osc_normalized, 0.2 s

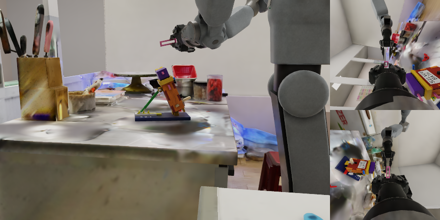R 432 -124 282, 49 87 -9, 17 1 98, 29. L 435 -78 285, 48 -87 -8, -18 -1 -98, 19. Camera 256 1110 236, 17 -97 -18, -99 -17 0

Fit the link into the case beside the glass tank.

[-0.016, -0.030, 0.006, 0.000, 0.000, 0.000, 0.42, 0.000, 0.000, 0.000, 0.000, 0.000, 0.000, 1.00]
